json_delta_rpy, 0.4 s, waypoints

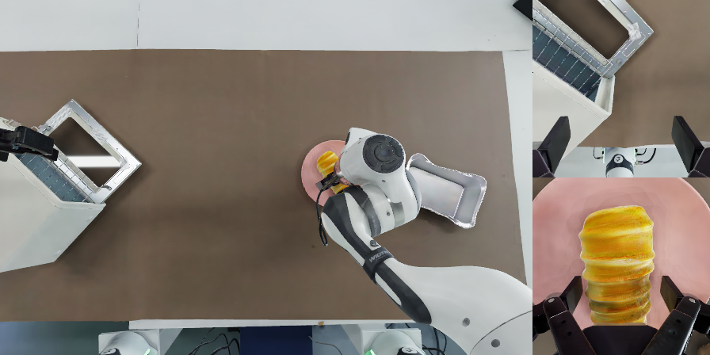R 537 -223 17, 0 0 -100, 50 -87 0, 87. L 540 413 317, -13 -1 -99, 1 -100 1, 88. Camera 442 -20 846, 11 0 -99, 0 -100 0

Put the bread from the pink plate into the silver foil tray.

{"right": {"grip": 0.52}}
